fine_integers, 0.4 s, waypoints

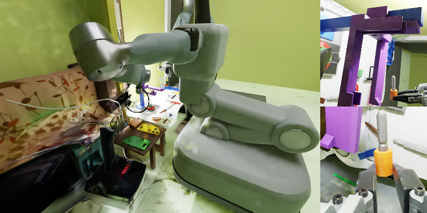R 271 -189 181, -15 48 -87, 17 -85 -50, 17. L 359 27 238, 51 -73 -46, 10 -48 87, 101. Camera -223 800 567, 44 -77 -46, -87 -49 -1
27132,-18856,18126,-26112,-2823,1382,1747,35851,2712,23761,20411,4307,4919,10100

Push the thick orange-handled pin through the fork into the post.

30652,-12609,20043,-24807,-1113,479,0,35850,2723,23733,20408,4309,4924,10140
